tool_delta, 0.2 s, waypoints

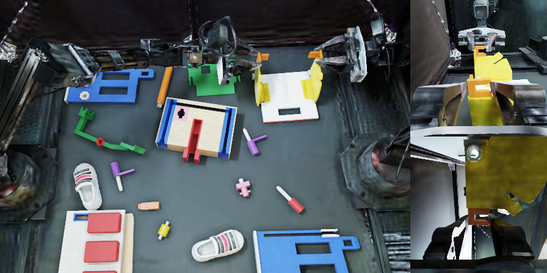R 304 719 539, -100 1 4, -3 1 -100, 28. L 129 730 537, 99 11 4, 4 3 -100, 28. Camera 837, -1 92 39, 100 1 0

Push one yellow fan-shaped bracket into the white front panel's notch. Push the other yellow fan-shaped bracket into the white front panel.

R503501503499500501472 L501502501500500500472
